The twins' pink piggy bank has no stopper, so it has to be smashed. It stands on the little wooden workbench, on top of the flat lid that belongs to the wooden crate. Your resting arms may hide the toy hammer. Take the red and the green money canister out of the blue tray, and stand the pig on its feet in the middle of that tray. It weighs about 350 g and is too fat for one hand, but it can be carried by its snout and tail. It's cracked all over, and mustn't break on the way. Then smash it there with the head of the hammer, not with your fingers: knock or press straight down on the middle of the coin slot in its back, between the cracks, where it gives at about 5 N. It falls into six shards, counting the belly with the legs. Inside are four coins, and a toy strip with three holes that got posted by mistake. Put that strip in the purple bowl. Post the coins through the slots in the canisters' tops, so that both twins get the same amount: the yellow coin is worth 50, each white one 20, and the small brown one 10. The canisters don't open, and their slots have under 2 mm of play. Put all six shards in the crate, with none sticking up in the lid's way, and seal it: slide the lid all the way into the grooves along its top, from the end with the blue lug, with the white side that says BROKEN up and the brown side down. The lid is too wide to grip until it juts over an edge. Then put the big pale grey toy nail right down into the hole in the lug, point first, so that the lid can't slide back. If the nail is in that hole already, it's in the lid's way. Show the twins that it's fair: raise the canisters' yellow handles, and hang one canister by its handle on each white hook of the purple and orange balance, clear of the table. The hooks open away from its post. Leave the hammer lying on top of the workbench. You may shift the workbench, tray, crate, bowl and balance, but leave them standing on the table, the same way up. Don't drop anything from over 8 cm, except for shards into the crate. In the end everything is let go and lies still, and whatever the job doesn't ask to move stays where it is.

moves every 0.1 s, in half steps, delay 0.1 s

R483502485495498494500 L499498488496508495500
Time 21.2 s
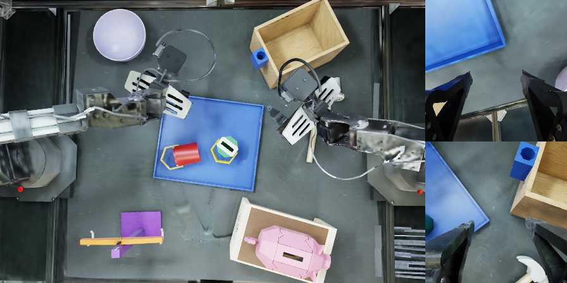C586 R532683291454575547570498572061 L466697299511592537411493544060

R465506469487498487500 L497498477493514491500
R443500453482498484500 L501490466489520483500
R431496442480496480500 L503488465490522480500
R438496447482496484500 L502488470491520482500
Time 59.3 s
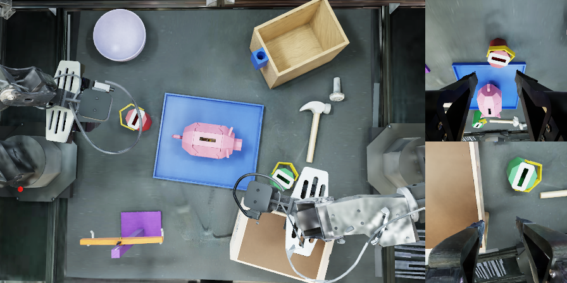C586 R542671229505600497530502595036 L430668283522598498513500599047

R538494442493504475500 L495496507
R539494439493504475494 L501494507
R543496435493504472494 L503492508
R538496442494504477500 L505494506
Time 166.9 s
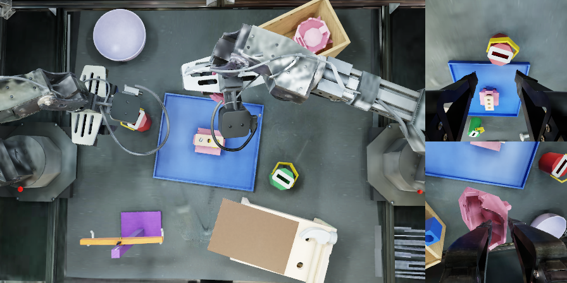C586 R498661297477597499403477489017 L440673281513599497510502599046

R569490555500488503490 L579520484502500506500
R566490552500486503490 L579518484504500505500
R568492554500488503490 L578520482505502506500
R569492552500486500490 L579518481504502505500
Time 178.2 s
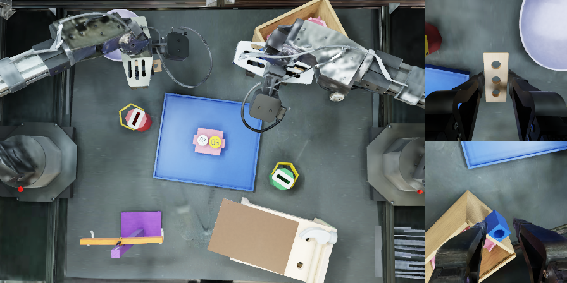C586 R523674304486599505406485530029 L449691315495600500490499600028

R477512475501524494506 L447494565502492499500
R477512475501526494506 L448494566502492499500
R477512475499526493500 L451498567501492502500
R474512470499528493500 L452508566501494502500
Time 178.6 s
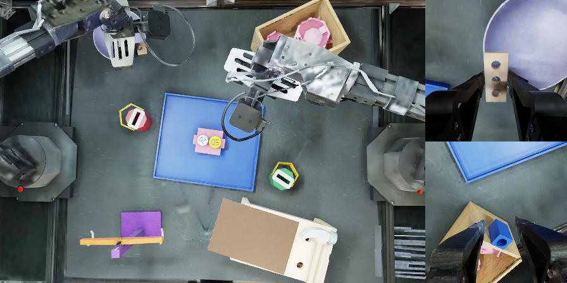C586 R519674299490599507412488546035 L440690325495600500486499599028

R472512468499532493500 L452520566500494500500
R477510475499524496500 L465518553
R475510471499526496500 L479536532
R470510468499534493500 L491556515
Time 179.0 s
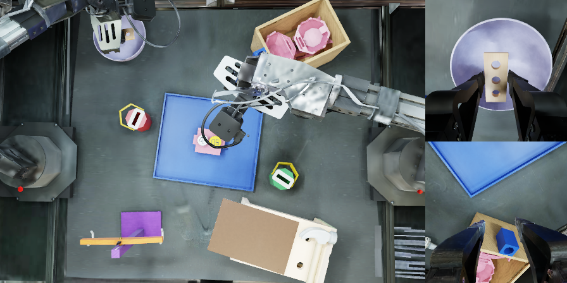C586 R516674293494599508421490561035 L432694335494600500483499598028

R467510462501538492500 L498558504
R467510458501538492500 L497550500
R467510458499538493505 L499534498
R467512458499538493505 L498526497
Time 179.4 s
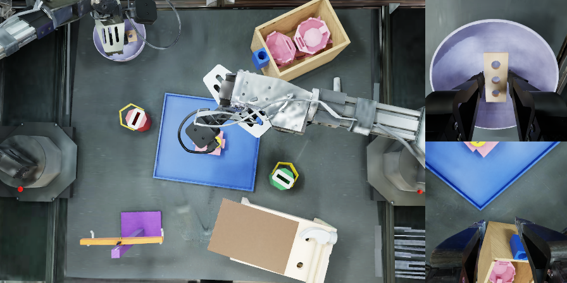C586 R511674285500600509438493578036 L432702336495600501483498598028

R465516459499538493505 L498516497
R466520460499538493500 L499510498
R466530460501540492500 L499506498
R465534459499540493500 L498506497
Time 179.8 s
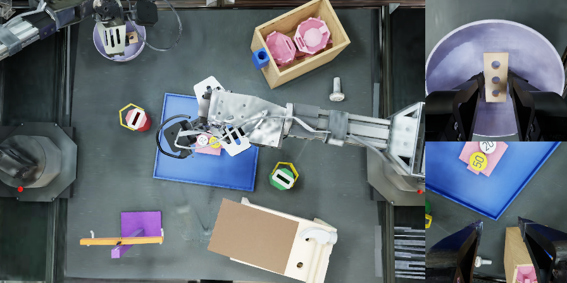C586 R506675278505600508456495590041 L431704336495600501483498598028

R465552456499538493500 L498506497
R468560459499536493500 L498506497
R478548472499524496500 L497504500
R482542481500518497500
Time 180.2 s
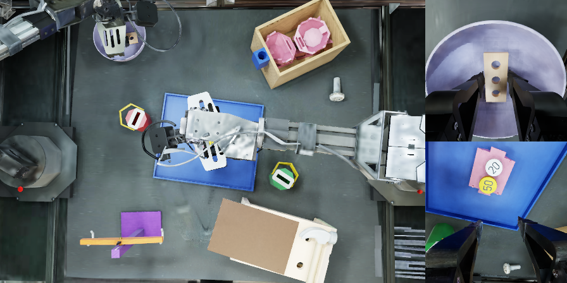C586 R500683270512599505482497598041 L431704336495600500483499599028

R485540484500516500500
R483542485500514500500
R486536486500512500500
R491532489500506497500
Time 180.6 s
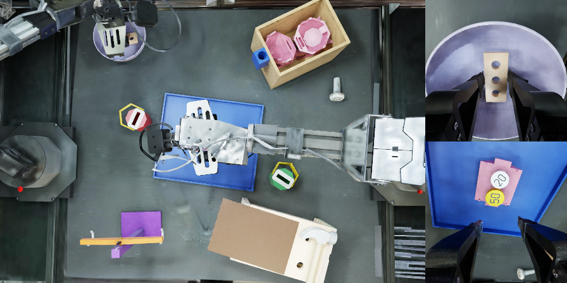C586 R498689267514599504492497600041 L431704336495600500483499599028

R493526495
R496522498
R497524500
R499522498
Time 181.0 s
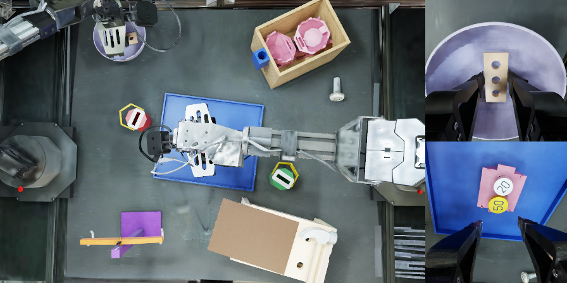C586 R497692266514599504493497600041 L431704336495600500483499599028

R503526500
R504526499
R506522498
R504516499
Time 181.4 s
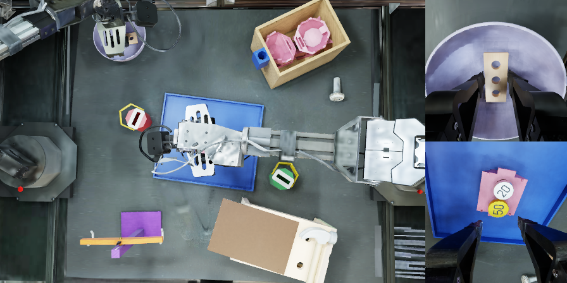C586 R496694266513599504493497600041 L431704336495600500483499599028

R504516499
R503514500
R504514499
R503510498
